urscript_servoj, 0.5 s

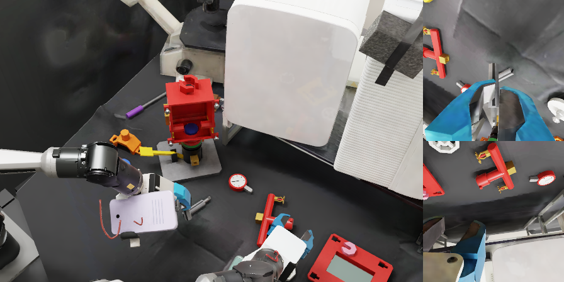R joints -33 65 -39 50 43 -107, 359 -341 152, 74 12 -66, -2 99 16, 41. L joints -55 100 -90 9 64 -133, 302 -80 103, 39 -22 -89, -43 81 -39, 10. Camera -191 -482 1119, 53 34 -78, 54 -84 0
servoj([-0.5821, 1.1373, -0.6725, 0.8797, 0.7497, -1.8667]) # right
rq_move(177) # right
servoj([-0.9630, 1.7434, -1.5624, 0.1571, 1.1169, -2.3263]) # left
rq_move(236) # left

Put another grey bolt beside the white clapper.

rq_move(176) # right
servoj([-0.7726, 1.5739, -1.3775, -0.1504, 1.1282, -2.4082]) # left
rq_move(255) # left
